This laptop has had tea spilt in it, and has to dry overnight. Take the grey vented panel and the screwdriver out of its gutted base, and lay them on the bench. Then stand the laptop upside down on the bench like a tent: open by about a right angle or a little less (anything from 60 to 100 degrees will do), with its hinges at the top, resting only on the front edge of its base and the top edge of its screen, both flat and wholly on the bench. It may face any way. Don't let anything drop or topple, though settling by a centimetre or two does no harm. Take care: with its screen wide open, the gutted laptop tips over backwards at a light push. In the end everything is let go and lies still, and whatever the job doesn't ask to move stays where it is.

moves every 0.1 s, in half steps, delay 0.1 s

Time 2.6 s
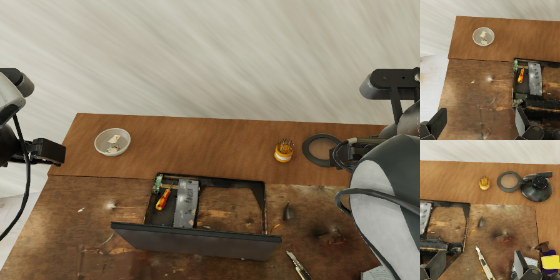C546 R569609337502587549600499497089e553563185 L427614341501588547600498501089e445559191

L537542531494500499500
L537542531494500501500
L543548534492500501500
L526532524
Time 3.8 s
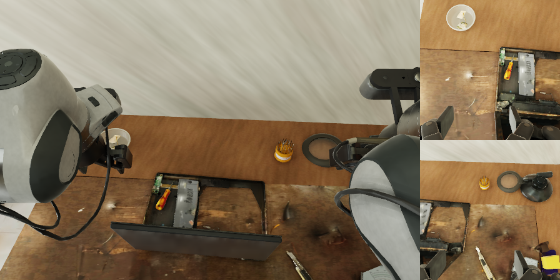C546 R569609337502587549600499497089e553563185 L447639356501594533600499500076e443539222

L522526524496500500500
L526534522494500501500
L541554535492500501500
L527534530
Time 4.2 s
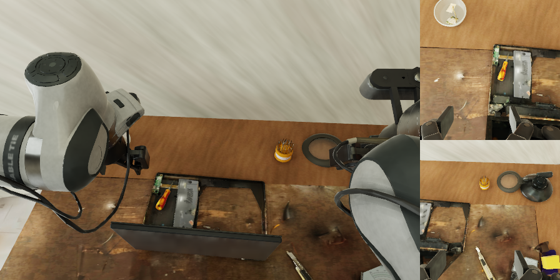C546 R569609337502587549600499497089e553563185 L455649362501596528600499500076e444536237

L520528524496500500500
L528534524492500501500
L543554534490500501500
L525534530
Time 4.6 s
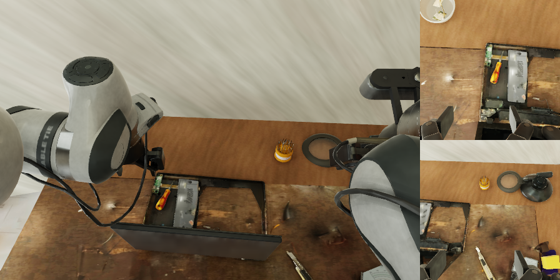C546 R569609337502587549600499497089e553563185 L462657368501597523600499500076e444535250

L518528523496500500500
L526536520492500501500
L541556533490500501500
L527538528
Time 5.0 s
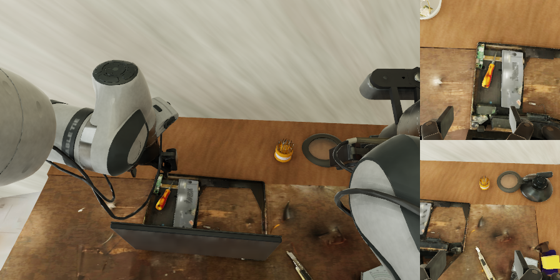C546 R569609337502587549600499497089e553563185 L468665372501598518600499500076e444536264

L518532521496500500500
L523540516494500501500
L536562525490500501500
L524542522494500501500
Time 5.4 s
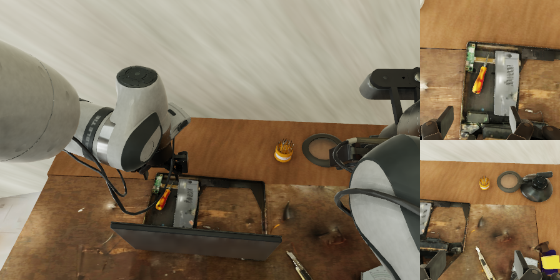C546 R569609337502587549600499497089e553563185 L473674376501599513600499499076e443540277

L518534517494500503500
L519542512494500503500
L532566517490500501500
L520548516
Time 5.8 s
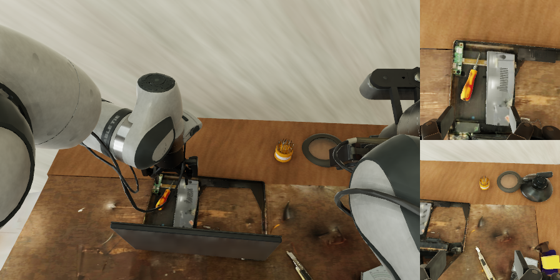C546 R569609337502587549600499497089e553563185 L479684379500600508600500499076e444545288

L509530513496500500500
L510526505496502502500
L516540505
L513538509496500500500
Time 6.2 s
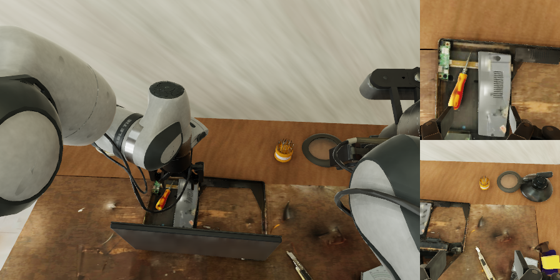C546 R569609337502587549600499497089e553563185 L482692381500600504600500498076e445550296

L507524509
L503514506
L504514504498500500500
L504514504
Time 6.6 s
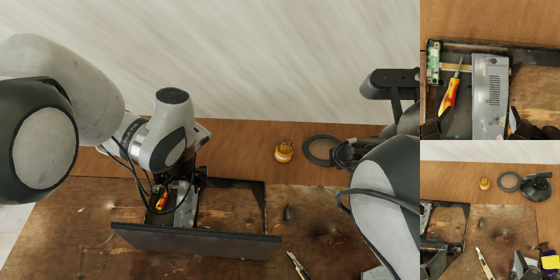C546 R569609337502587549600499497089e553563185 L483697382500600502600500498076e446554301

L504514504
L504514502498500500500
L506514503
L505512506
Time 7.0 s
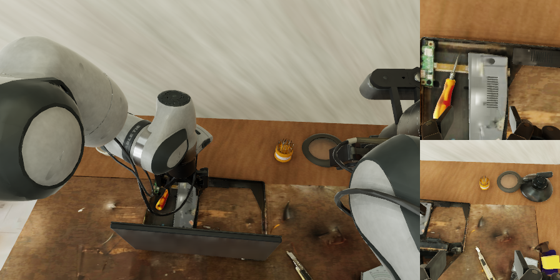C546 R569609337502587549600499497089e553563185 L484700382501600501600499498076e446555303

L502506504
L498500502
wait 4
L502504498
L504510498498500502500
L504512498
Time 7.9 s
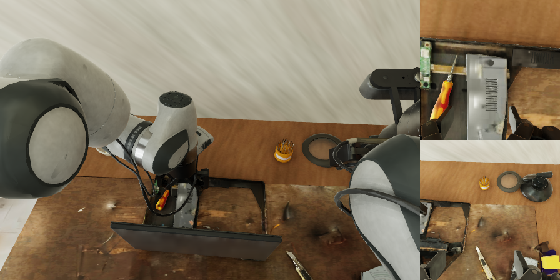C546 R569609337502587549600499497089e553563185 L485701383500600500600500499076e446557304

L504514502
L502514502
L504512500
L504512500
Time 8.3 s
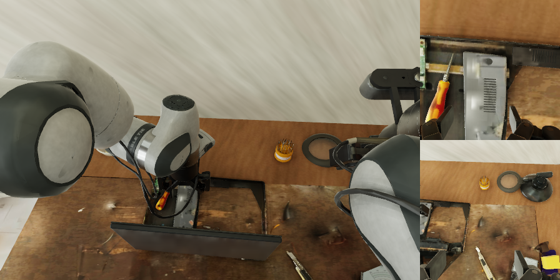C546 R569609337502587549600499497089e553563185 L485704382500600500600500498076e447558306

L504512502
L502514502
L504516502
L502514502
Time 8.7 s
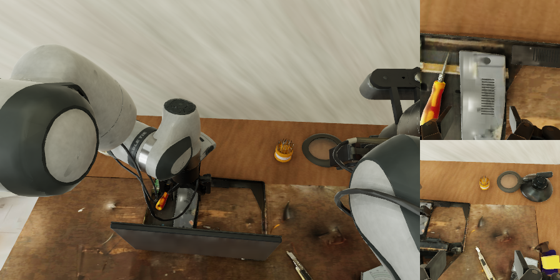C546 R569609337502587549600499497089e553563185 L486706382500600500600500498076e448559307

L502512502
L500512502
L500514502
L502514504
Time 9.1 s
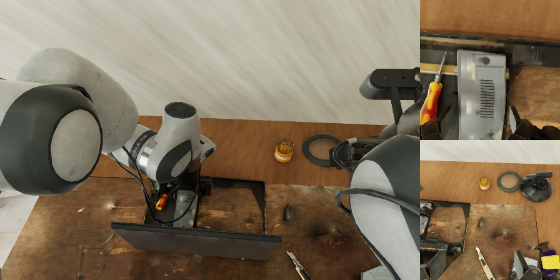C546 R569609337502587549600499497089e553563185 L486709381500600500600500498076e448560308

L502514504
L502514504
L500514502
L500514502
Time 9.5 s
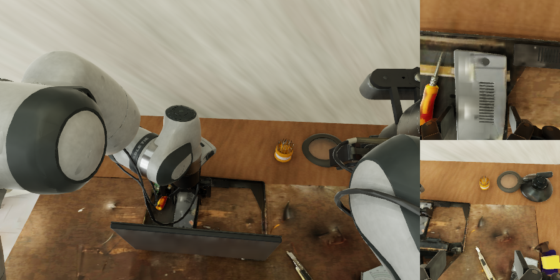C546 R569609337502587549600499497089e553563185 L486711381500600500600500498076e449562309

L500514502
L500518502
L500500500
hold
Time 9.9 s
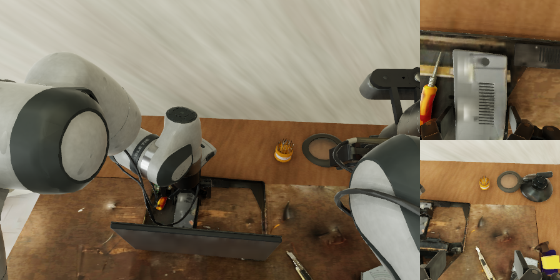C546 R569609337502587549600499497089e553563185 L486712381499600500600501499076e449562309

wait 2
L500496500
L500490500
L500492498
L500496496
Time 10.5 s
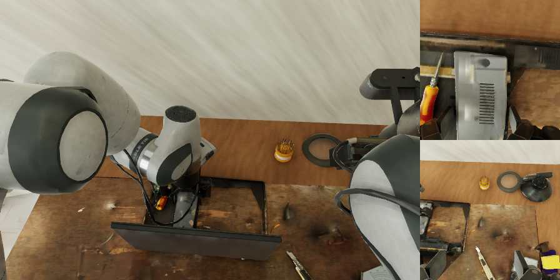C546 R569609337502587549600499497089e553563185 L486711382499600500600501498076e449562309

L502500498500500500460
L502500500500500500460
L502500500500500500460
L500500500500500500460
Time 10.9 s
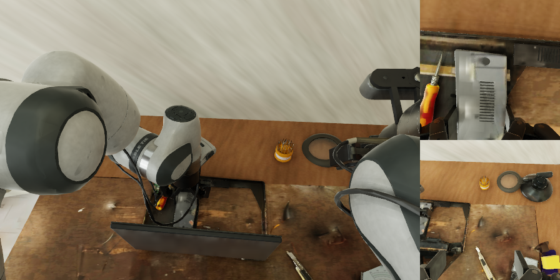C546 R569609337502587549600499497089e553563185 L486711381500600500600500498063e449561309

L500500500500500500460
L500500500500500500460
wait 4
L500486500
L500472500
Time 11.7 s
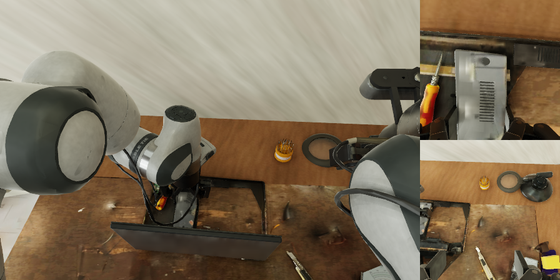C546 R569609337502587549600499497089e553563185 L486710381500600500600500498063e449561308

L500448498
L500434496
L502446496
L502464496
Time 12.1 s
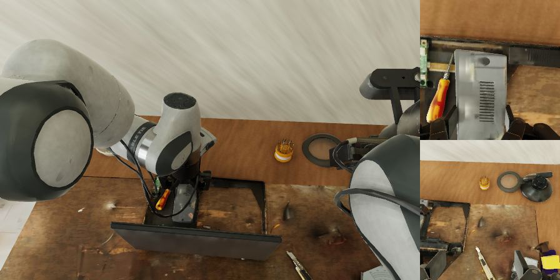C546 R569609337502587549600499497089e553563185 L486701382499600501600501498063e448556304

L502490498
hold
hold
hold
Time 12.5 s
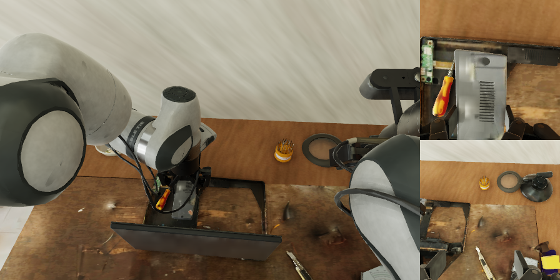C546 R569609337502587549600499497089e553563185 L486697381499600500600501498063e447554301

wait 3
L484500499
L468500497
L443500495
L435500492
L441502493
